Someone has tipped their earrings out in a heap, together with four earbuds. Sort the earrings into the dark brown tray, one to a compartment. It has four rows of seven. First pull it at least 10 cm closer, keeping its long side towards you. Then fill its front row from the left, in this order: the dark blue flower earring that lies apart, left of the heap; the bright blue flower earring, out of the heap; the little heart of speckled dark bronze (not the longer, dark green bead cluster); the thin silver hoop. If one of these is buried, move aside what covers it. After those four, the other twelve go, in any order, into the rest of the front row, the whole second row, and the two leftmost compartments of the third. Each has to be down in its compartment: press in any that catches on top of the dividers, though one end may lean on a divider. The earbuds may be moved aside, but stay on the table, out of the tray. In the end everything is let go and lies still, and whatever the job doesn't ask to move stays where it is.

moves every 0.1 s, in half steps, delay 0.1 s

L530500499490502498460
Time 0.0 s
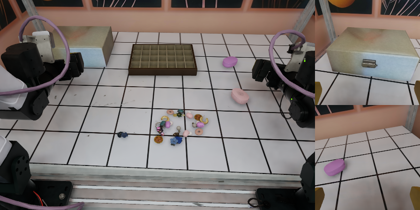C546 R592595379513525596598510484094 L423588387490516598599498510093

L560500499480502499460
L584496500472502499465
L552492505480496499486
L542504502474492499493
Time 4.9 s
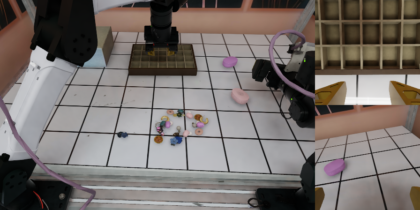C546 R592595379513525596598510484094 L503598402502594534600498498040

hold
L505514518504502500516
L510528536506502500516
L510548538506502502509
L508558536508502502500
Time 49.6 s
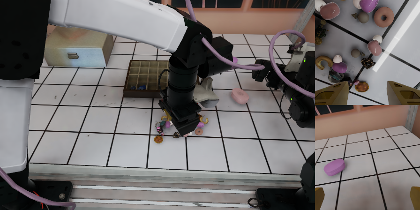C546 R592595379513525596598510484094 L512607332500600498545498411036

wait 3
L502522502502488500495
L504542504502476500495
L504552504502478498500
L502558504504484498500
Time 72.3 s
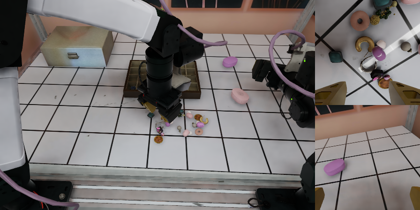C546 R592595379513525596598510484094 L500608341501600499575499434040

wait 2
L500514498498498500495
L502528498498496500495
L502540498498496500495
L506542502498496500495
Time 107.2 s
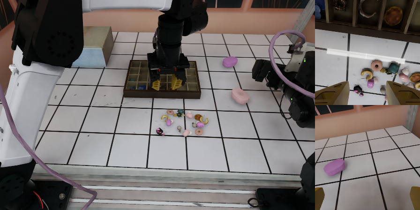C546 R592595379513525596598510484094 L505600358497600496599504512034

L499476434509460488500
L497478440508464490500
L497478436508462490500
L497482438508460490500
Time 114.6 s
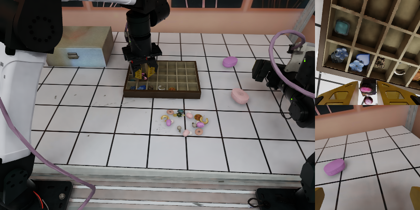C546 R592595379513525596598510484094 L488603379504600502596496527015

L464482552494534504500
L465480564496536504500
L464482550496528504500
L463494532494528506500
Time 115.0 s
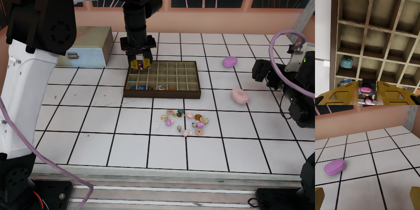C546 R592595379513525596598510484094 L485603391504600503599496515015

L471502519494528506500
L477506519494526504500
L477506519496522504500
L477500517496518502500
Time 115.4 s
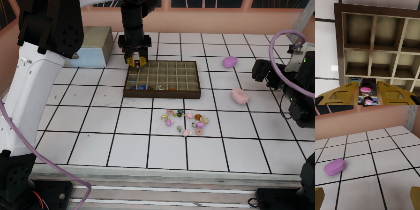C546 R592595379513525596598510484094 L482606397502600501600497503015

L481494515498516502500
L485490513498514502500
L486494505498510502500
L488498497498506502500
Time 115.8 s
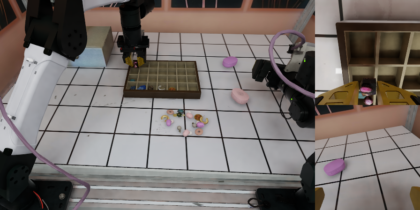C546 R592595379513525596598510484094 L481608399502600501600498498015

L488502495
L488504495
L492496500
L492492504
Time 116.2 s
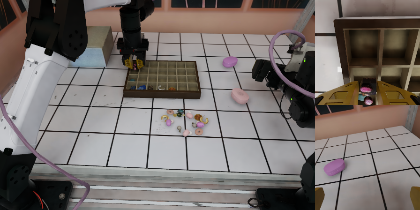C546 R592595379513525596598510484094 L480610398501600499600499496015

L494488506
L494488504
L494488504
L494488504
L494488504
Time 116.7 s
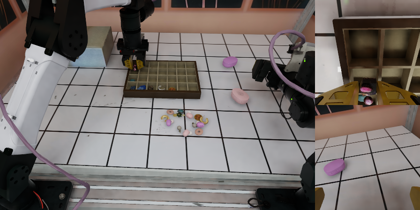C546 R592595379513525596598510484094 L480610398501600499600499496015

L494486504
L496486504
L500486502
L502486502
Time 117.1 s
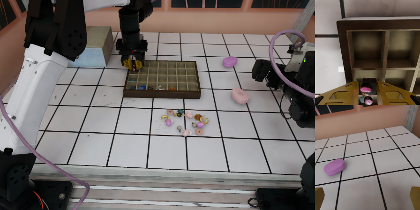C546 R592595379513525596598510484094 L479611398501600498600499496015

L502486502
L502486502
L502486502
L502490502
L502494500
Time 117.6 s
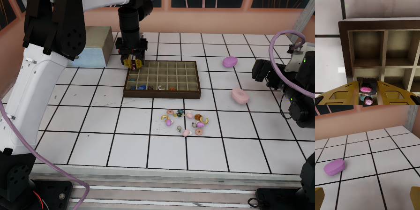C546 R592595379513525596598510484094 L479609399502600499600498496015

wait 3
L502506500
L502512500
L502510500500500500514
L502508500500500500514
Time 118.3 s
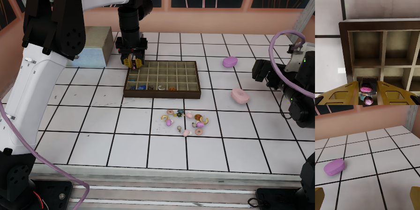C546 R592595379513525596598510484094 L479609399502600500600498496017

L502504500502500500509
hold
L502474500
L502442500
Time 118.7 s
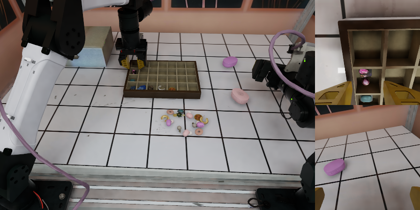C546 R592595379513525596598510484094 L479610398502600500600498496028

L515430477500498500500
L525438447496494502500
L524464425488492505500
L536482410488490505500
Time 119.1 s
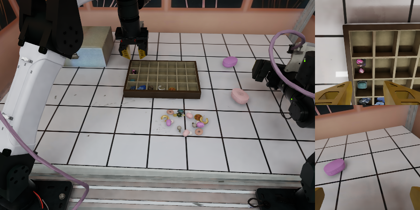C546 R592595379513525596598510484094 L482600399505600505600496496028

L537498406488486505500
L538508408490484504500
L546508420496482502500
L551506427500482500500
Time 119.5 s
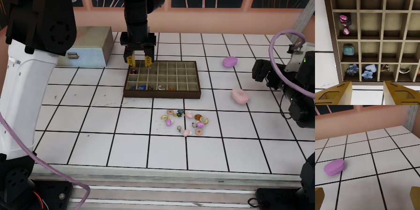C546 R592595379513525596598510484094 L487598383501600499600499499028

L553504429502482498500
L553504427502480498500
L551504427502480498500
L551506429502480498500
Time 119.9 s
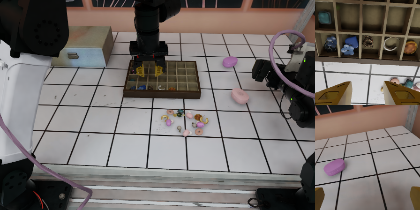C546 R592595379513525596598510484094 L495598371502600499600498504028

L551506427502480500500
L548506426500480500500
L548506426500480500500
L544508426500478500500
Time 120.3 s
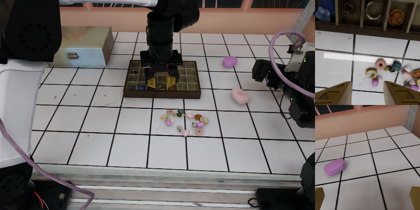C546 R592595379513525596598510484094 L503597358503600500600497509028

L544508424500478500500
L543508428500480502500
L530506449500482502500
L522518463500482502500
